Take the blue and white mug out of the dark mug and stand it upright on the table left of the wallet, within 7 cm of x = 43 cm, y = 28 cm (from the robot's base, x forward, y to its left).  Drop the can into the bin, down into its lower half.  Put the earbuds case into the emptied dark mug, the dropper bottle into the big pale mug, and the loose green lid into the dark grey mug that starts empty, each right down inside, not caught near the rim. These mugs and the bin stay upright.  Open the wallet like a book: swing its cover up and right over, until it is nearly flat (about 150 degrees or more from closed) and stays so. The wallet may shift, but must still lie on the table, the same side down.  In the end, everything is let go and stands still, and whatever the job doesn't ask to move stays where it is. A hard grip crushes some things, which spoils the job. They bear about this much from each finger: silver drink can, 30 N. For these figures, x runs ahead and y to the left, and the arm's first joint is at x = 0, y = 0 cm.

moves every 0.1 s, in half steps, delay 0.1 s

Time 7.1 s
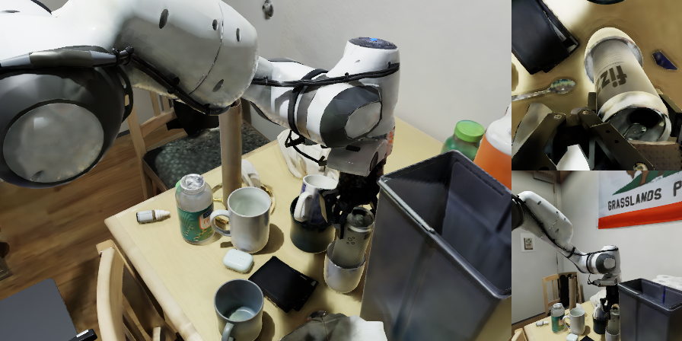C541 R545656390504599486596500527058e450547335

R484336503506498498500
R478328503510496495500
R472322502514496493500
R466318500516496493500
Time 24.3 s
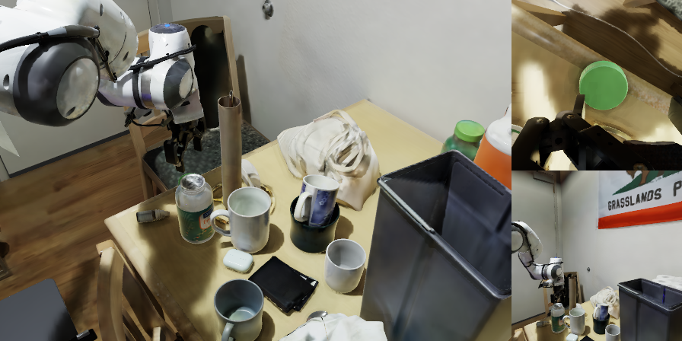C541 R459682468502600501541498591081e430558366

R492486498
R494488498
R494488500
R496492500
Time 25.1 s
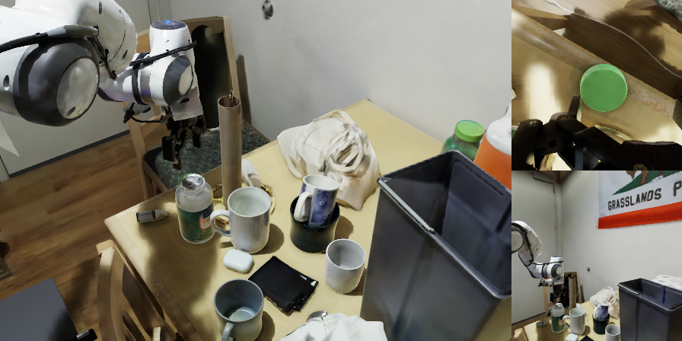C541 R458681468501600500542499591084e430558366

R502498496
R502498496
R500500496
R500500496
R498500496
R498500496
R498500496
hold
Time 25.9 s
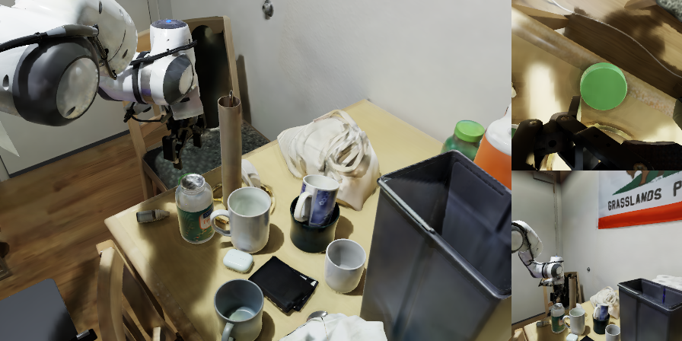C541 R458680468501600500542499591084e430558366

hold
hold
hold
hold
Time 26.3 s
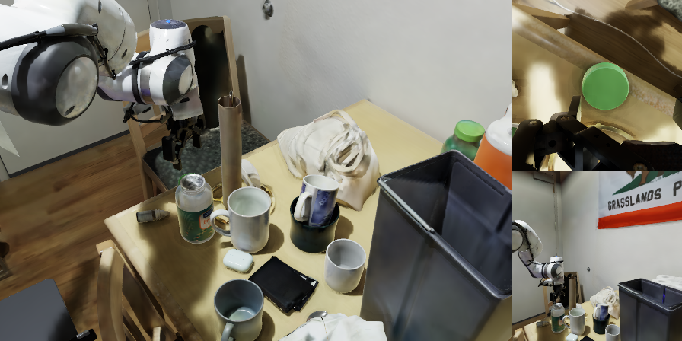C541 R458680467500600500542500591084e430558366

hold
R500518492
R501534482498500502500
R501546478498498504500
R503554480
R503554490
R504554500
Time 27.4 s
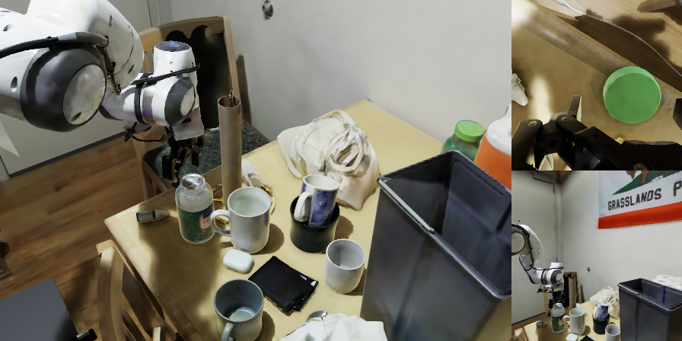C541 R457690461497600498541503591084e432560366

R511542515
R511530517
R511520519
R511516519
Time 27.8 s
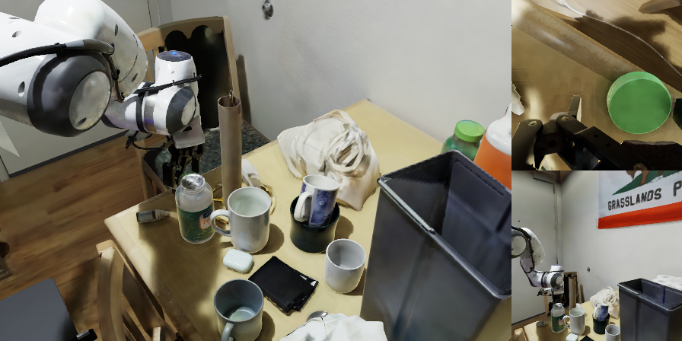C541 R456695461497600498541503591084e432562367

R513514519
R511514517
R509512516
R505510510
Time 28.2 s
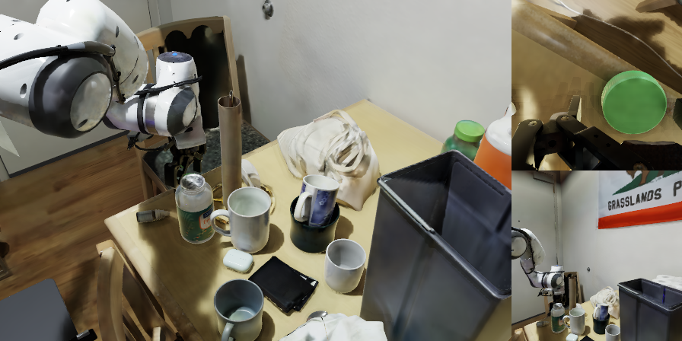C541 R457696462498600499541502591084e432564368

R502504506
hold
hold
R502496496
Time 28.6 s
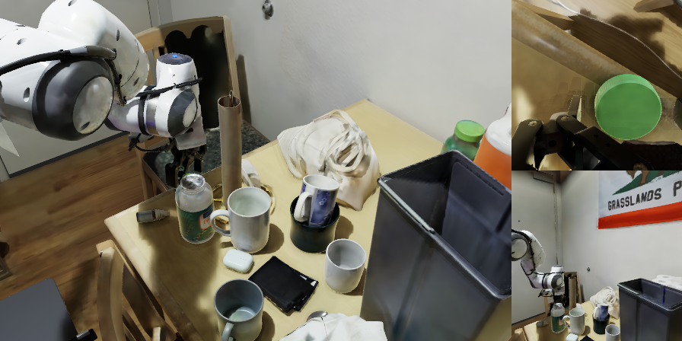C541 R458697464498600499541501591084e432565369

R502498496
R500498496
R500498496
R500498496
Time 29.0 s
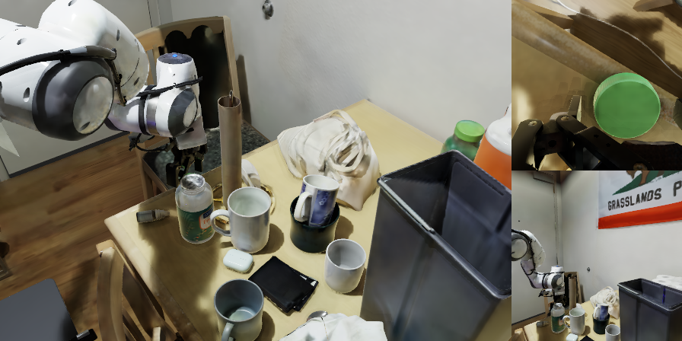C541 R458697464499600499541501591084e432565369

R500498496
R500498496
R500498496
R500498496
R500498496
R500498496
R498498496
R498498496
R498498496
R498498496498500500460
R498498496498500500460
R498498496498500500460
R498498498498500500460
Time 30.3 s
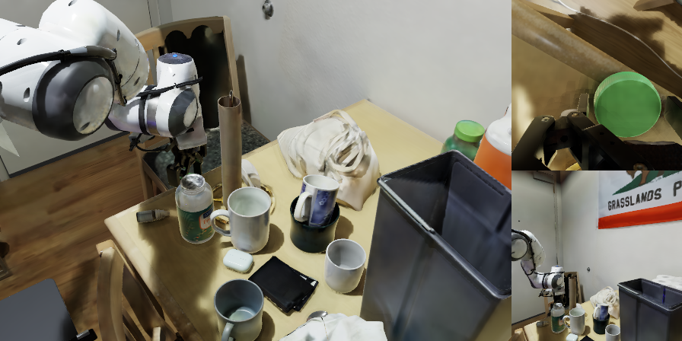C541 R458697463499600499540501591061e432565369

R498498498500500500460
R498498498500500500460
R498498500500500500460
R498498500500500500460
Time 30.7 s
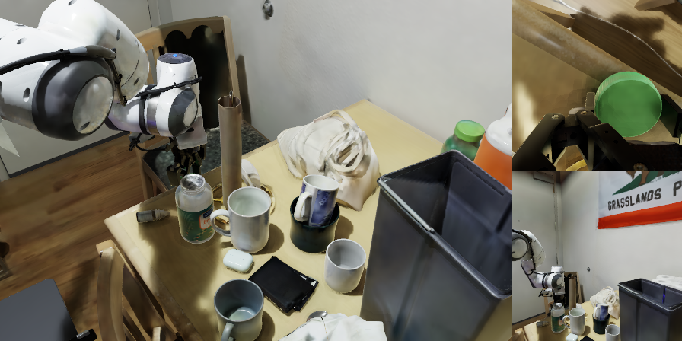C541 R458697463499600499540502591060e432564369

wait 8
R498474498
R498448494
R491406478500496500490
R484372463500490500490
R475348441500486502490
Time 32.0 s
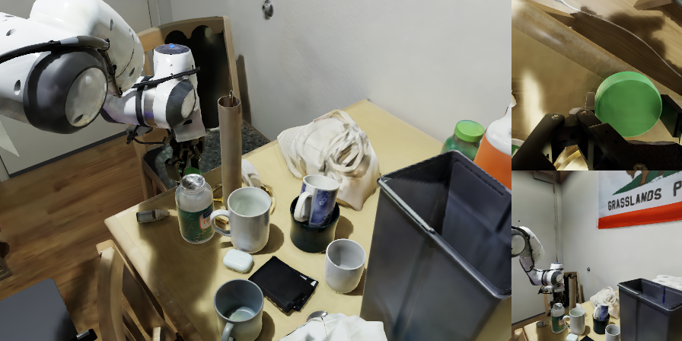C541 R458689463500600499540501592060e431560366

R470336424500480502490
R471336404500476504490
R472342391500474506490
R491364368500472506490
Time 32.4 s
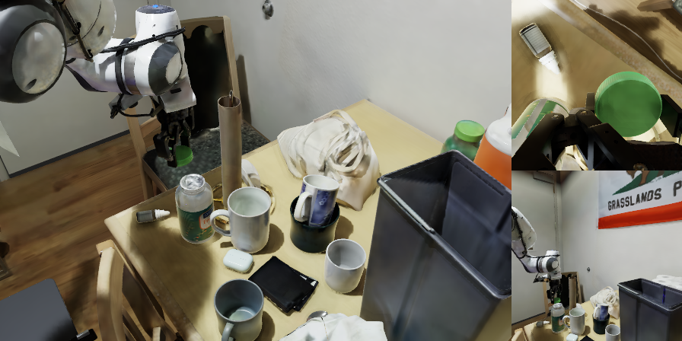C541 R455666455501600498532502595060e426543354

R508384353502472506490
R531418338502472504490
R545444331502474504490
R557470331504474504490
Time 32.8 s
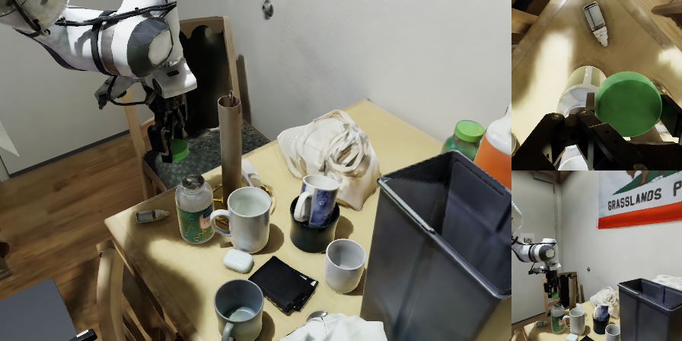C541 R458649434501600497520503598060e419529337

R563488336506476504490
R571498344508476504490
R576504349508476502490
R578506355510476501490
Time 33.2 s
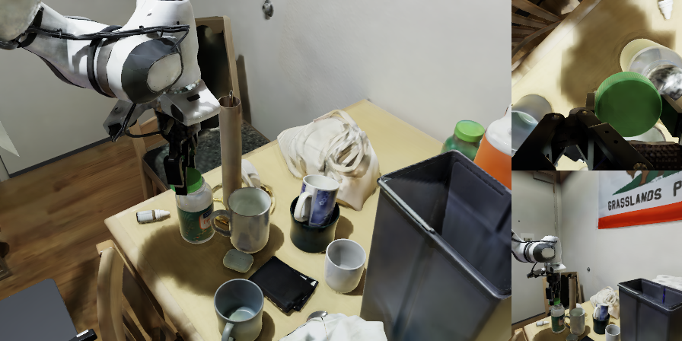C541 R468648408499600494510506599060e412523324

R580508359510476501490
R581518365510476501490
R581528367510476499490
R578552383512478499490
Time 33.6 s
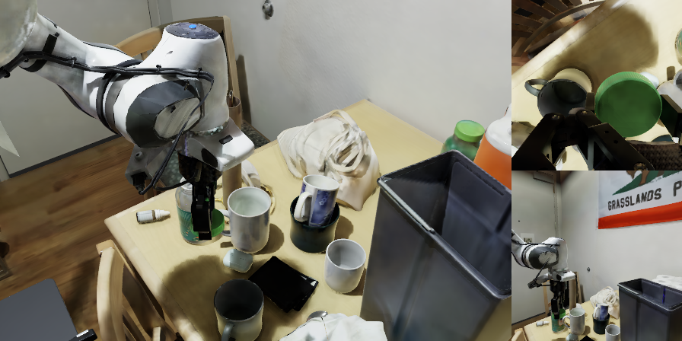C541 R480651383498600494499506600060e410521317

R572572396510480499490
R558580429510486499490
R548584459508490498490
R537562490508492498490
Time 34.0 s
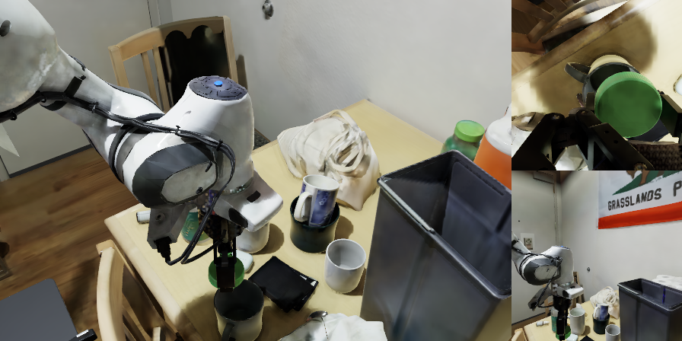C541 R488660365498600495492504600060e413521315

R531540508506494498490
R527518515506494498490
R529506516506496498490
R529502516506496496490
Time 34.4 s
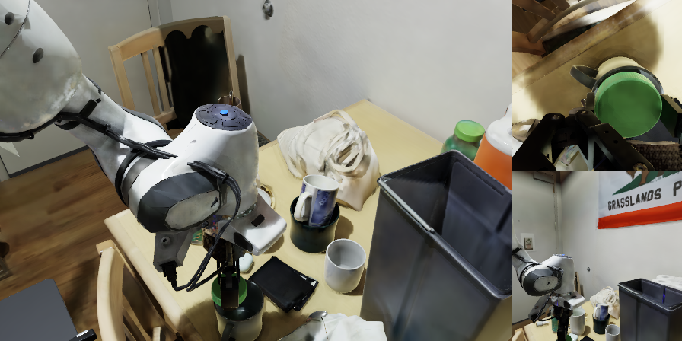C541 R488666363498600496491504600060e417522316

R529502516506496496490
R525502515506498498490
R519504511
R512504507
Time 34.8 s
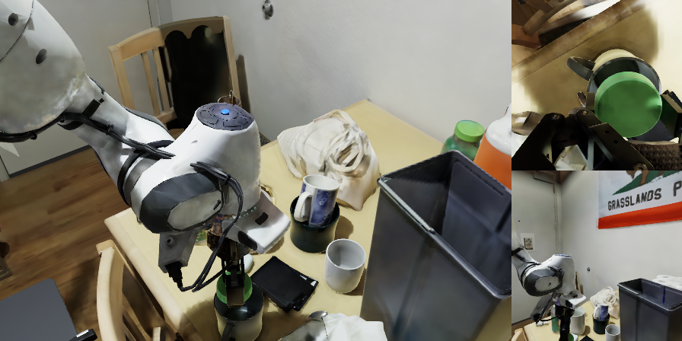C541 R491666364500600498490502599060e418522317

R504504506
hold
hold
R496498500
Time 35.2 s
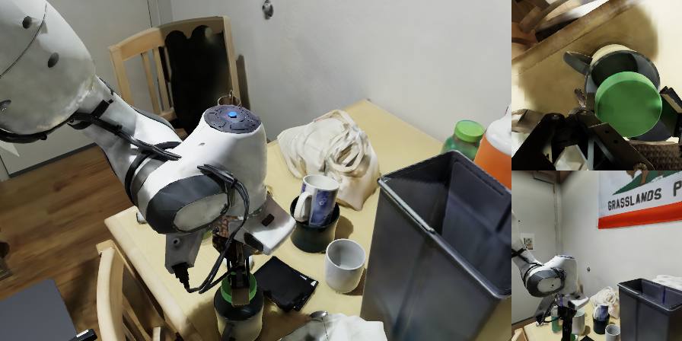C541 R492666365499600499490501599060e419523318

R496496500
R496496500
R496496500
R496496500
R496496500
R496496500
R496496500
R498496500
R498498500
R498498498
hold
R496500498
R496500498
R496500498
R496514498
R496526500498500500490
R496536500
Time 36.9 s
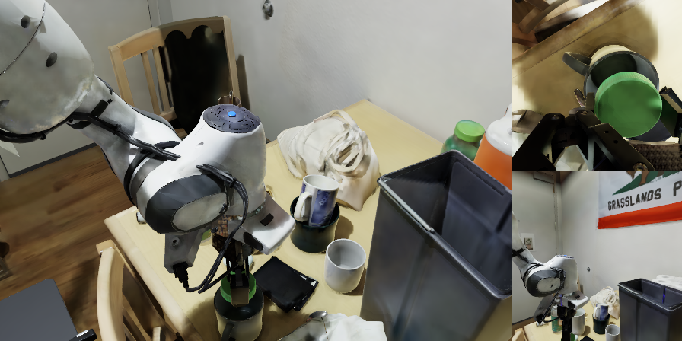C541 R492667365499600499490501599060e420523318

R500542502
R504548504
R508550504
R510540503
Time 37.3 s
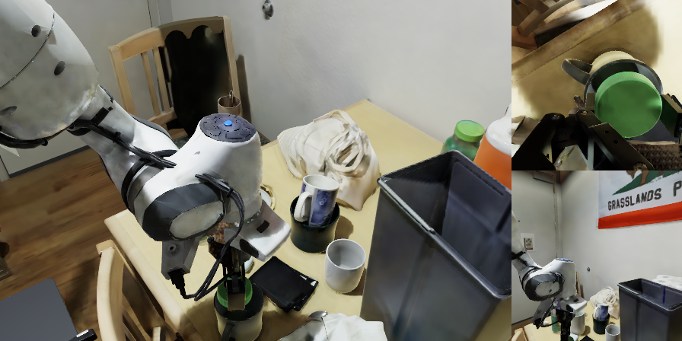C541 R491671365499600499489501599060e421524319

R510530503
R510520503
R512514503
R510512503498500498514
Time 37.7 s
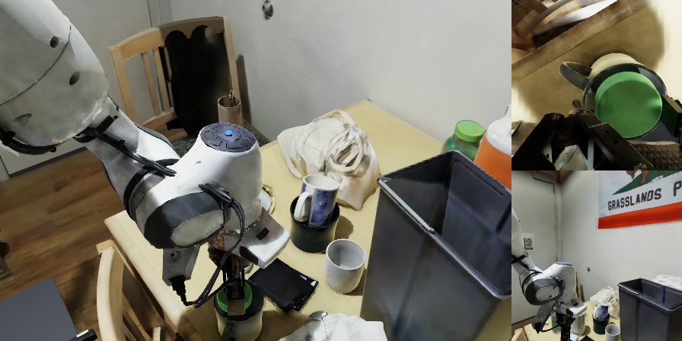C541 R491673365499600499489501599060e424525320

R510508503498500498508
R508506502498500500508
R506502502
hold
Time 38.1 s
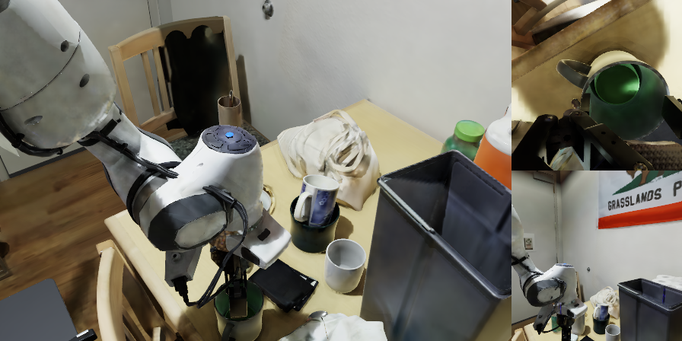C541 R492674365500600498489502599068e425525321

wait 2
R498498496
R498498496
R498498496
R496498498
R496498498
hold
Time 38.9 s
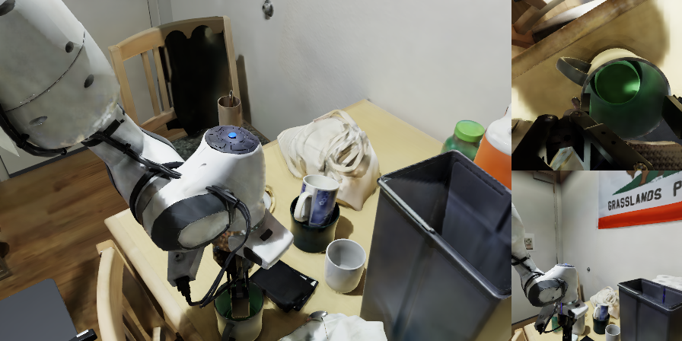C541 R492675365499600498490502599068e425526321

hold
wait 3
R496472504
R492448508
R464434538502498494476
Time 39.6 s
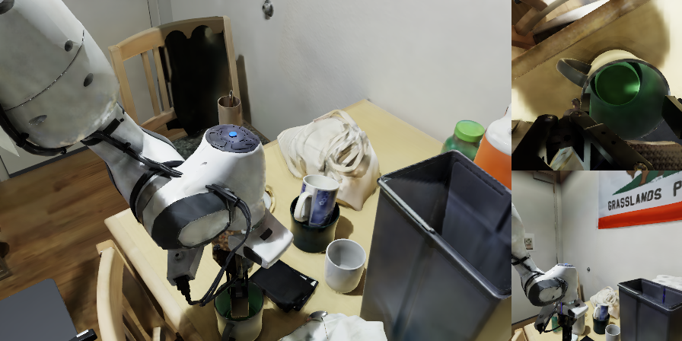C541 R492674366499600497489502599068e424525321

R434430568503496490476
R399446598503496488479
R372466611503496490489
R364484614501496490500
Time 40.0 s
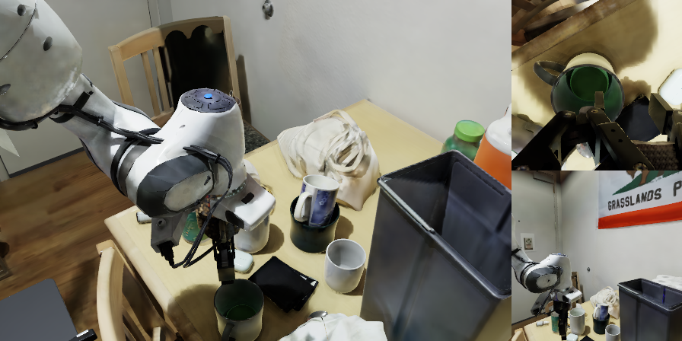C541 R485665377503600498487502599044e417523320

R366494612502498492500
R374498611503498490500
R378502613503498490500
R381502619505498490500
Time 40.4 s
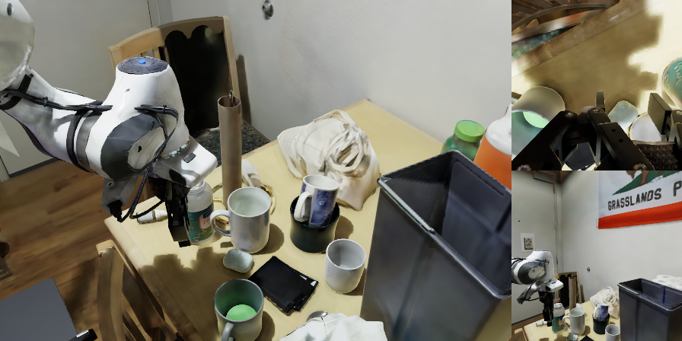C541 R462663397508600498485503599044e410522322

R383504627505498490500
R383512633506498492500
R384522637504498494500
R393546632504498494500
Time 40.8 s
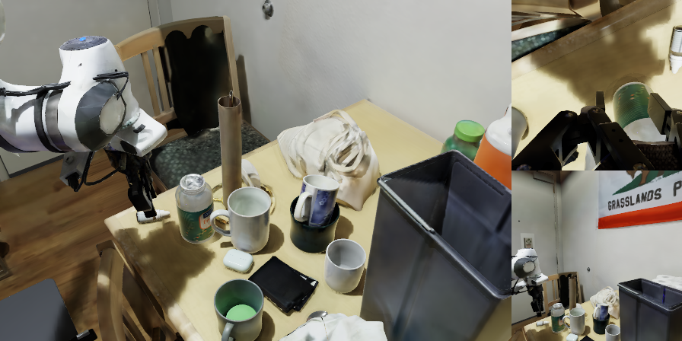C541 R444662414515599501483502598044e409523328

R403566628502498494500
R436586600502498494500
R462598574500498496500
R487578545
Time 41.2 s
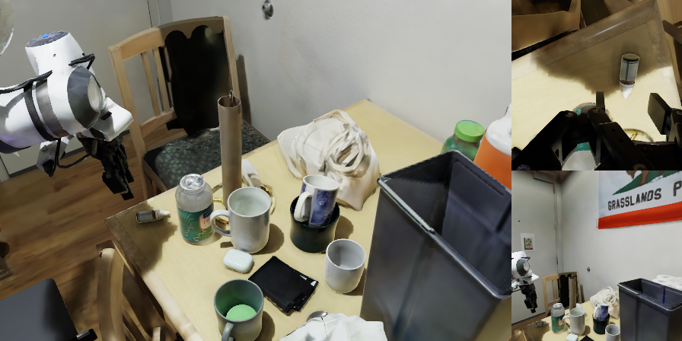C541 R433668428520598502481502598044e411527337

R498554528
R497530522
R493514518
R489510515
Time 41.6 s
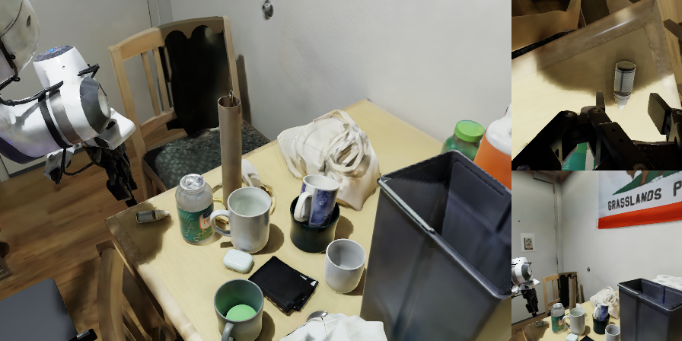C541 R433675431521598500481504598044e414532345

R489510513
R489510511
R492510506
R496506504
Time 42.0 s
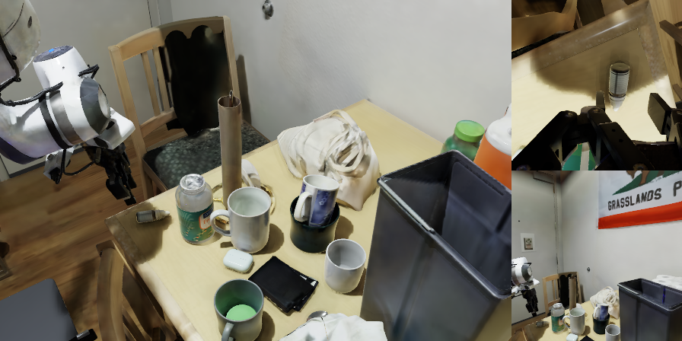C541 R432676432520598502481502598044e414532346

hold
hold
hold
hold
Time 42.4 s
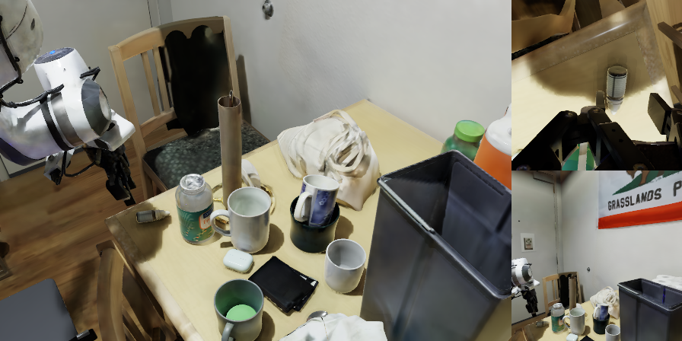C541 R431676433520598502481502598044e415533346

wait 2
R508522500
R514546499
R518568501
R518580505
R514576507
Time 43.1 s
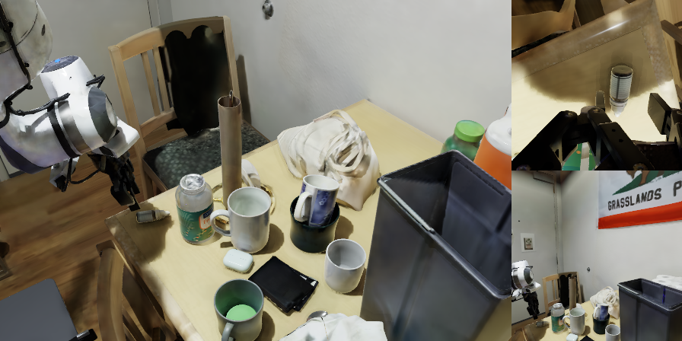C541 R434681432520598502481502598044e416535349

R511566511
R509556512
R507550512
R505534510
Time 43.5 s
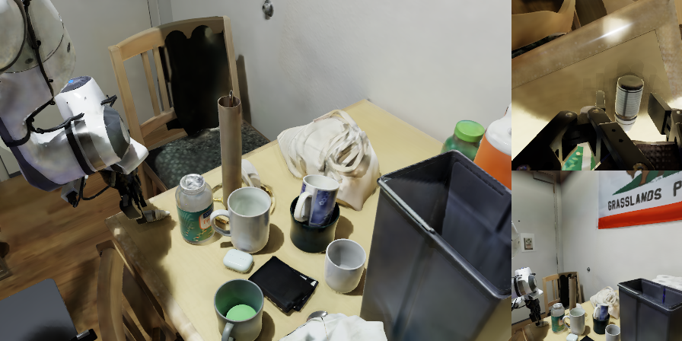C541 R436691432520598502481502598044e419540355

R502520508
R500510508
R500502506
R498500504
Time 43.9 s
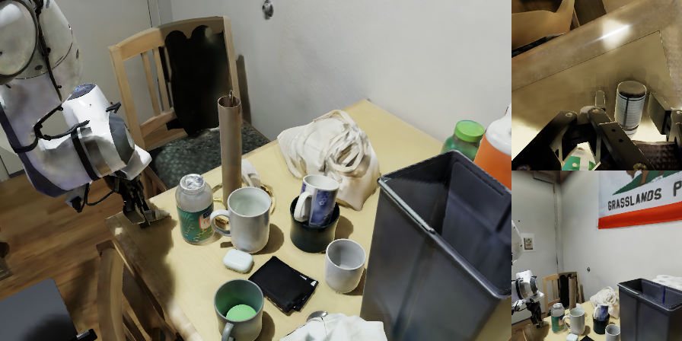C541 R436695433520598502481502598044e420543357

hold
R498500500500500498460
R500502498500500498460
R500500498500500500460
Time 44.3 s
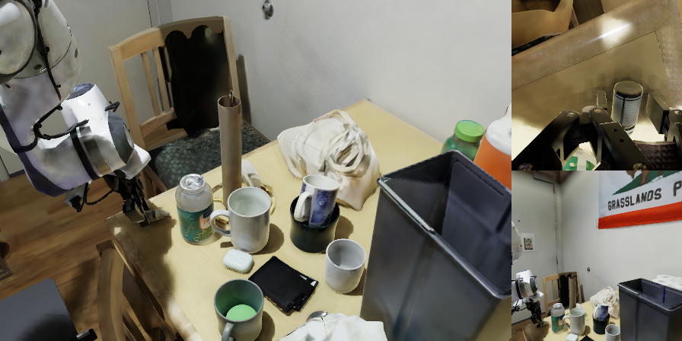C541 R436694433520598502481502598036e419543358

R500500498500500500469
R500500498500500500474
R500500498500500500474
R500500498500500500475
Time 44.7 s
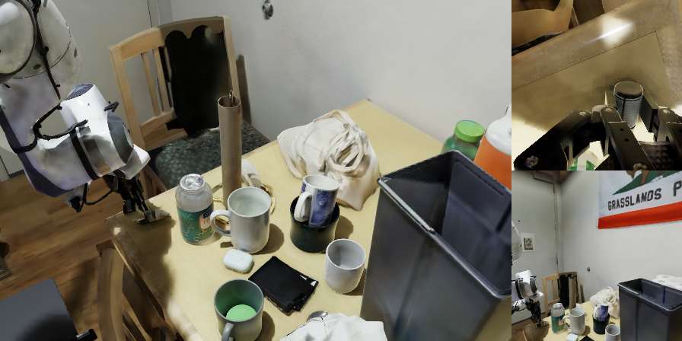C541 R436694433521598502481502598025e419542357

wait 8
R500474498
R500446498
R502402494500500504490
R501364488498498508490
R502328472495496512490
R506306458491492515490
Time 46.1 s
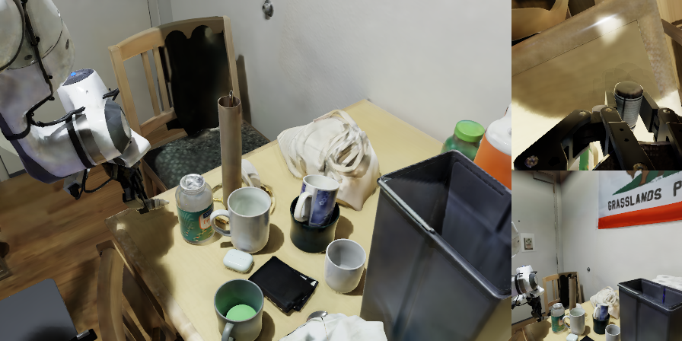C541 R436685436518598504482500598025e418538352

R517300443491490519490
R526304430491488521490
R555330415491488523490
R579354405491488523490
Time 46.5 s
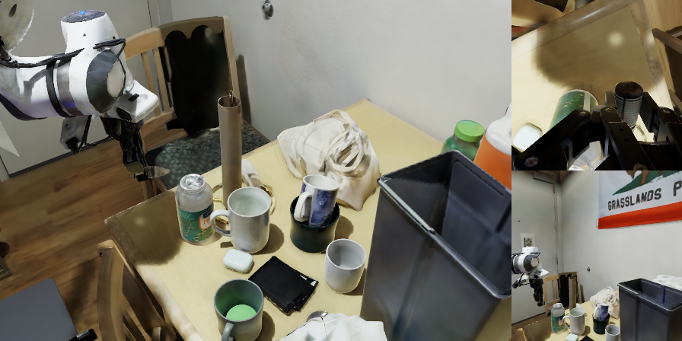C541 R441658432510600502480500598026e413527336

R605394402491488525490
R621422405491486525490
R626454429490486535490
R625474451489486547490
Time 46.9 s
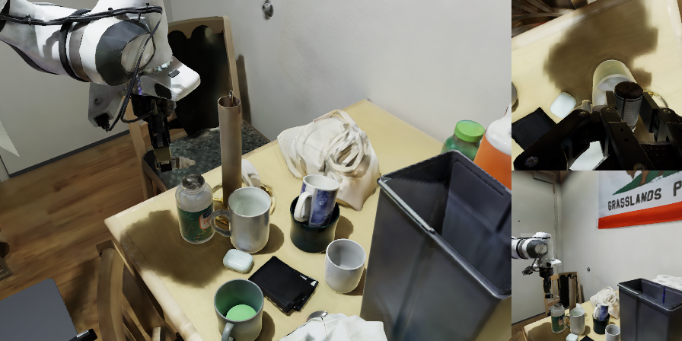C541 R462641416500600497476503597026e412523325

R617498485486484563490
R617516513482484575490
R610540538482484579490
R581542550488486565490
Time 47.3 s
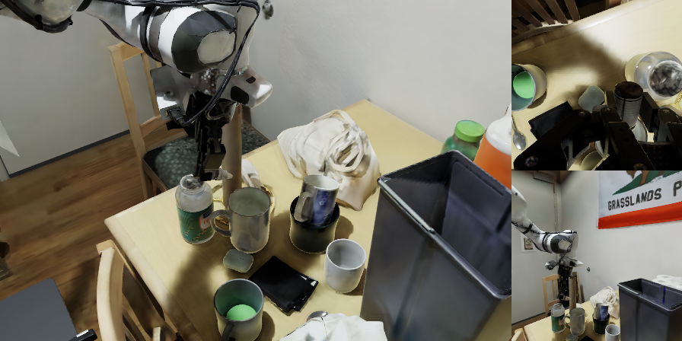C541 R477640408477596487471506596026e424528330

R577544560491488561490
R557526557497490550490
R547526549500492540490
R543536544504492532490
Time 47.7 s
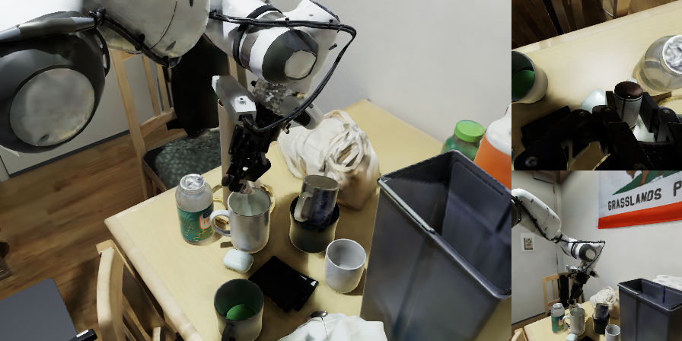C541 R489649411455586477466507594026e445546343

R526524537505494524490
R514508529507494518490
R503490524507496514490
R497478518507496512490
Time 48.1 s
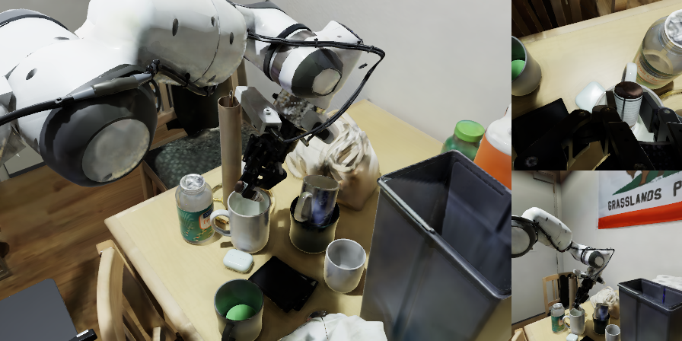C541 R494655414449582476465506594026e452559348

R493474516507496510490
R491476515507496510490
R491482513506496508490
R492492508506498506490
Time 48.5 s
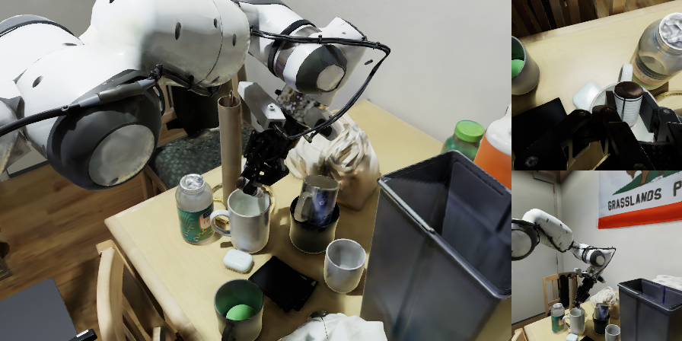C541 R494652416447581476464503593026e453560348

R496498504
R496502502
hold
hold
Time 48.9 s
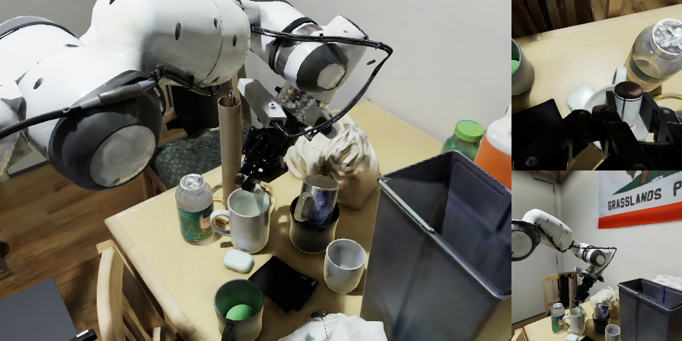C541 R493652416446581477463501593026e453561349

hold
hold
hold
hold
hold
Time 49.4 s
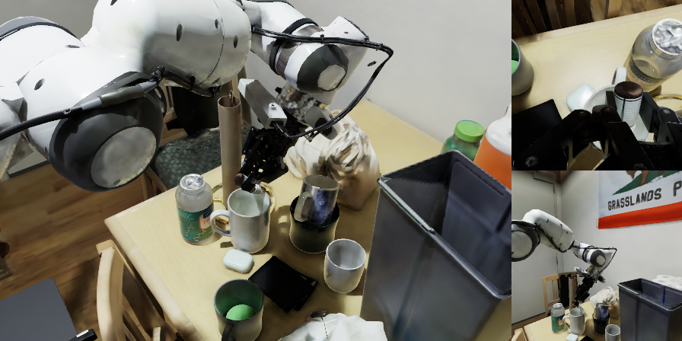C541 R493652416446581478463501593026e453561349

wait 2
R500518498
R500534498
R500548498
R502558498
R502560498
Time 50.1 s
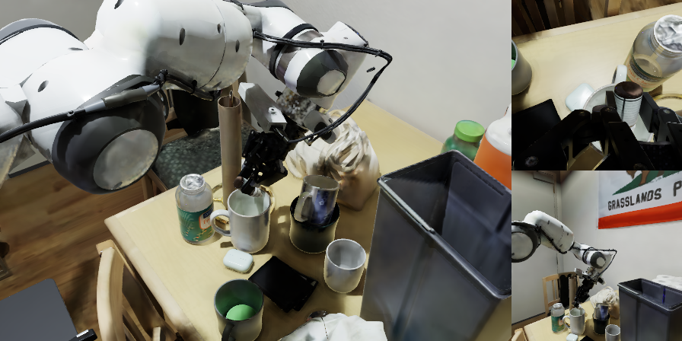C541 R493655417445581478464501593026e454562349

R504558498
R504556498
R506554496
R506540496
